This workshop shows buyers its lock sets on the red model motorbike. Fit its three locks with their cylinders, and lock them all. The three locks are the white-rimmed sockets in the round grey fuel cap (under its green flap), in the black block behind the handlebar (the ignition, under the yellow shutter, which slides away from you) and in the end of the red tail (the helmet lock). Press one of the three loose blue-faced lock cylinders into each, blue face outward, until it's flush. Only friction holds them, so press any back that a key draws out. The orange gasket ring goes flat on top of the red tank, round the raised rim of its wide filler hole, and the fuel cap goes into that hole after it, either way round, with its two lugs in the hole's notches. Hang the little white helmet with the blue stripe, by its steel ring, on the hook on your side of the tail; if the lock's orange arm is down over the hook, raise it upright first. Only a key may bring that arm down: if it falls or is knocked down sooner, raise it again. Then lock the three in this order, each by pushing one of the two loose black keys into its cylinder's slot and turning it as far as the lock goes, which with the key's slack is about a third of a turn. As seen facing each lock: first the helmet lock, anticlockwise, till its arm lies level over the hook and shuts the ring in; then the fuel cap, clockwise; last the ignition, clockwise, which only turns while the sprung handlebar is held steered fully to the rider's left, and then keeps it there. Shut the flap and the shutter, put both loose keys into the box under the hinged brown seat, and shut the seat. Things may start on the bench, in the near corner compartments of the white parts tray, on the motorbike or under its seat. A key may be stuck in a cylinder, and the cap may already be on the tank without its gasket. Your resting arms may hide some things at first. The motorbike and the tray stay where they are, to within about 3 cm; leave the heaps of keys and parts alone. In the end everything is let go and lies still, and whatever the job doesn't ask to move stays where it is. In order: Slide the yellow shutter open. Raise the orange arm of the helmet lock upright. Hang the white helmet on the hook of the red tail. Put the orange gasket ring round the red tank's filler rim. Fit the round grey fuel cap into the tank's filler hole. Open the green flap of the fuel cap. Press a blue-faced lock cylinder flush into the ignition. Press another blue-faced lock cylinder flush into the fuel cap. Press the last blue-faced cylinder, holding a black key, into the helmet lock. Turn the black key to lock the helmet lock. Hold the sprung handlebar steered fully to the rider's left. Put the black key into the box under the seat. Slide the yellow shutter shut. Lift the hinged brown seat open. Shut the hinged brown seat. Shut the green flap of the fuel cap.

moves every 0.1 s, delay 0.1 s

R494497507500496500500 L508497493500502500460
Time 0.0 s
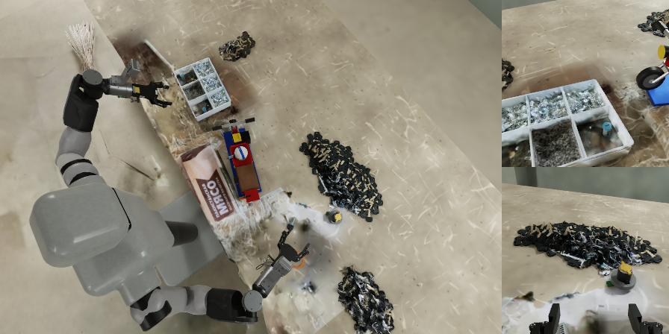C576 R545728241565526572575496434071e437756184 L417730383579559517520501402070e323733316

R487495515499493501500 L516493486500505499460
R476490527498487501500 L530487474500510499467
R467484537498481501500 L539484466500512499486e500486521
R461481544497477501500 L547480459501514498495e503483527
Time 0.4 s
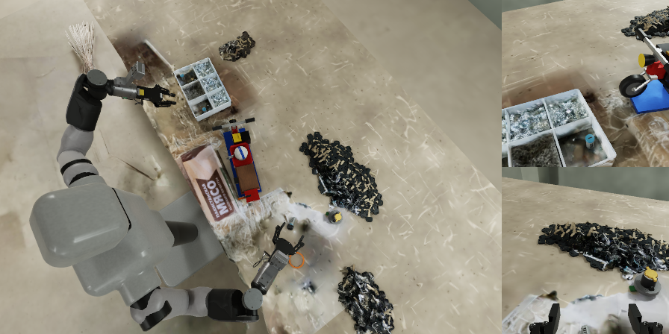C576 R537726250553528580584497445071e440755182 L425726376581557509511500401028e325732320

R458480548497476501500 L547482457501515499500
R458480549497475501500 L549480455500516499500
R458480549496475501500e549480494 L550478456500516498500
R461480546497477501500e549477497 L548478458501515498500
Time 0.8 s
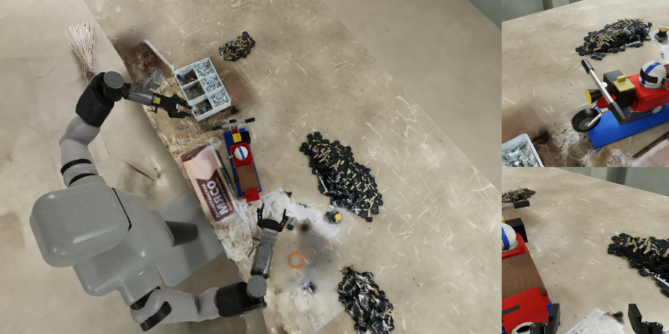C576 R519718270521533592598499478071e455750179 L445719358583556490489498401025e330726333

R463482542497478500500 L547479459501515498500e528478537
R470486535497482500500 L540481466501513498500e524476532
R475486530498485500500 L532486474501510499500
R482490521499489501500e526482504 L523489481501507499500
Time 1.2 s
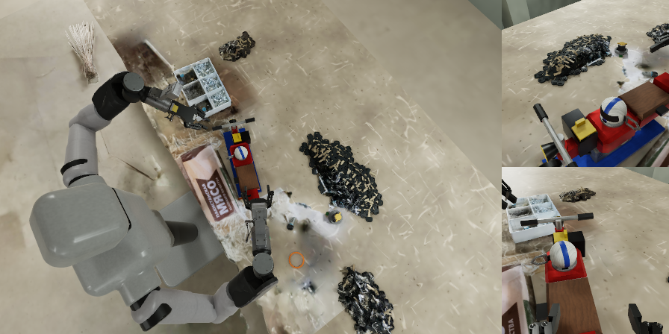C576 R505712286493536593600501507071e471743180 L462712342580554474470499405025e341720345

R488492515499493500500e520483497 L516491486501505499500
R498498506498497499500 L508495494e503489507
R500499502 L503498499e496490504
L500500502
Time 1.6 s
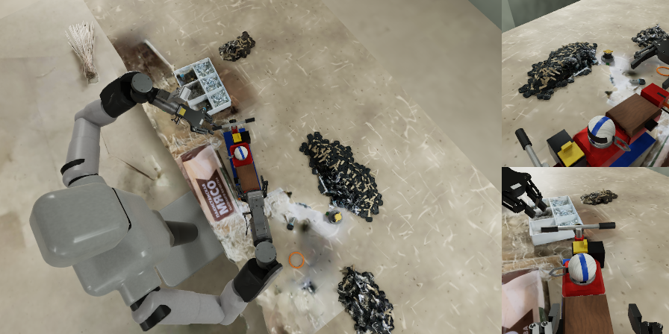C576 R500710291484538591599502516071e478738181 L467709337579553469464499407025e347717349

hold
hold
hold
hold
L505503500500496501474
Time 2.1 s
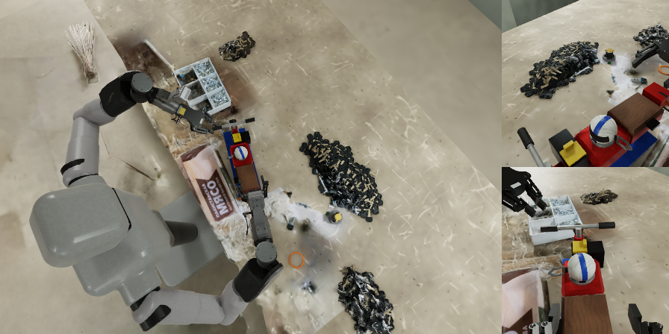C576 R501710291484538591599502516071e478738181 L467709337579553470465500407025e347716350

L509506500500492502474
L512506497500491502486
L514505496500490501500e506493506
L513506498500490502500
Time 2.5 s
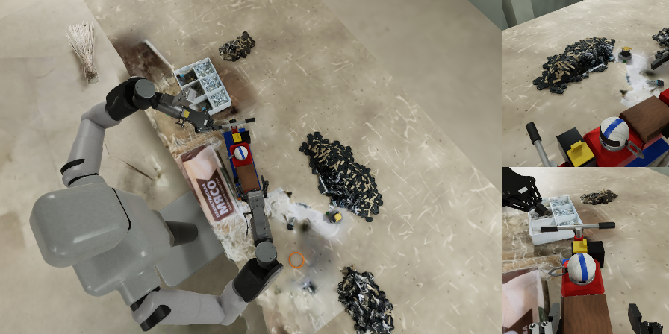C576 R501710291484538591599502516071e478738181 L471711338581555480477498403000e351719350

L512508499501490503500
L513507498501490502500e514495506
L513506497501490502500e517499505
L513506498501490503500
